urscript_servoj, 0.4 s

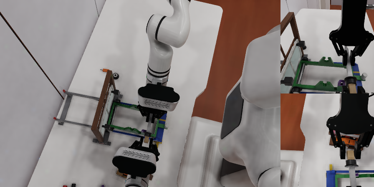R joints 82 82 17 93 97 -40 -199, 266 19 133, -4 37 -93, 100 10 0, 10. L joints -17 -71 -51 -95 -114 47 259, 258 92 128, 7 -75 -66, -100 -9 0, 22. Camera 227 260 949, 11 -36 -93, -96 -29 0
servoj([1.4363, 1.4247, 0.3021, 1.6210, 1.6856, -0.7008, -3.4760]) # right
rq_move(214) # right
servoj([-0.3041, -1.2392, -0.8875, -1.6592, -1.9822, 0.8123, 4.5272]) # left
rq_move(164) # left

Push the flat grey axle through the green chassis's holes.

servoj([1.4364, 1.4248, 0.3019, 1.6212, 1.6848, -0.7011, -3.4754]) # right
rq_move(255) # right
servoj([-0.2895, -1.2440, -0.8895, -1.6623, -1.9822, 0.8029, 4.5334]) # left
rq_move(255) # left
